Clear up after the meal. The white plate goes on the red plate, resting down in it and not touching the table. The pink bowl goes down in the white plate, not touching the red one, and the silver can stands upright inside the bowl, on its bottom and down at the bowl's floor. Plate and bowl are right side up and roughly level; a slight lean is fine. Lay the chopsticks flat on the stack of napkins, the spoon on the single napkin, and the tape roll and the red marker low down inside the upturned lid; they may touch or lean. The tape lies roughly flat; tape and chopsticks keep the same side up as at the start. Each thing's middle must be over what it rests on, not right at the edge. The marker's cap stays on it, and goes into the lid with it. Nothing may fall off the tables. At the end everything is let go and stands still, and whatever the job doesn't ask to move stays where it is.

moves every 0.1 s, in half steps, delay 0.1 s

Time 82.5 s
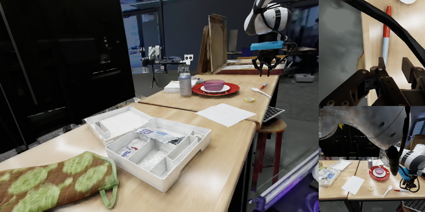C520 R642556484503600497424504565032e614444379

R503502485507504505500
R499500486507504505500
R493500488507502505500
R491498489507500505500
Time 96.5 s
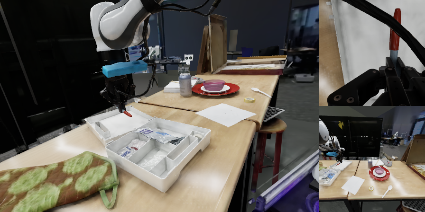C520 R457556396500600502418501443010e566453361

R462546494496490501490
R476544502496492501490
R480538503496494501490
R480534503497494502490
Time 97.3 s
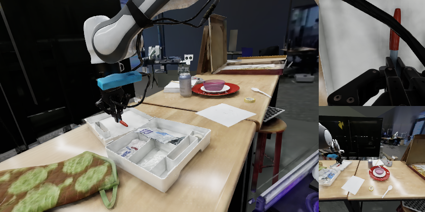C520 R453565395502600501419503441010e561459362

R480524503497494505490
R481518502497494505490
R481516502497494505490
R481514502497494505490
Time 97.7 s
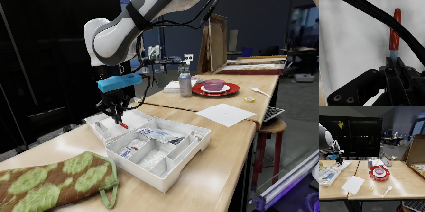C520 R453566395503600501419503441010e560459363

R481514502497494505490
R484514502497496505490
R488510502
R493506501
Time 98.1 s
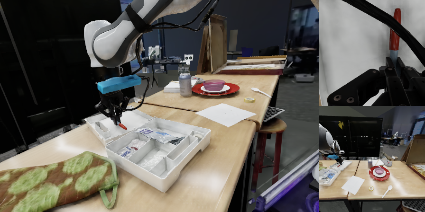C520 R451568395501600501421501439010e559460363

hold
hold
R502496496
R502496496
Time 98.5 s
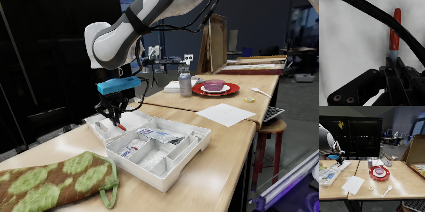C520 R451568395500600500421500439010e559461364

R503498498
R503498498
R504498499
R504498499
R504498499
R504498499
R504498499
R504498499
R504498499
R504498499
R504498499
R504498499
R504498499
R504498499502500499520
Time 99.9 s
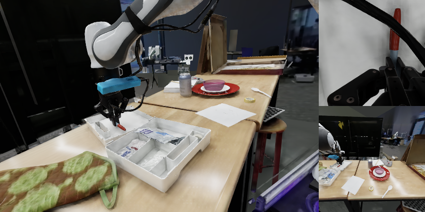C520 R450568395500600500421499439010e559461364

R504500499502500499520
R504500499502500499519
R504500499502500499509
hold
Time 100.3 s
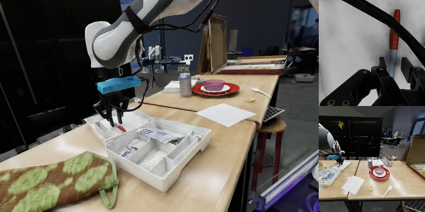C520 R451568395500600500421500439030e559461364

hold
hold
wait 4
R498472501
R498442501
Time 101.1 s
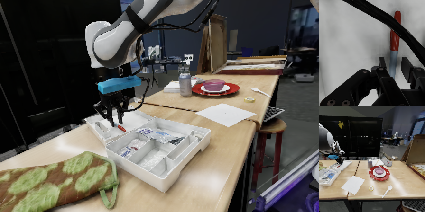C520 R451568395500600500421500439030e560460364

R523416525502500499540
R543400548500500500540
R561416567499500498540
R571440574497500500540
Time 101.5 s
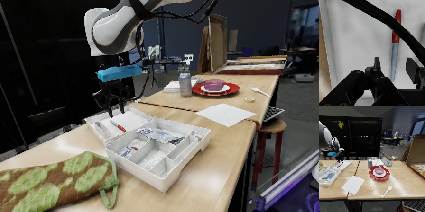C520 R454557398500600502420501440049e563456363

R576464570496498501540
R555484543494498499530
R552486540494498499520
R552484540496496501510
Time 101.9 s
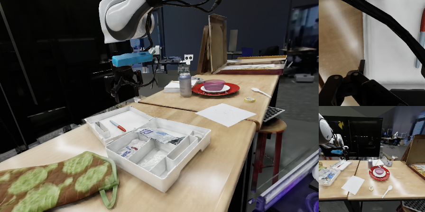C520 R463550409501600502420502440089e570451364

R560478550494496502500
R547480539494498502500
R550478544494498502500
R555478546494498502500
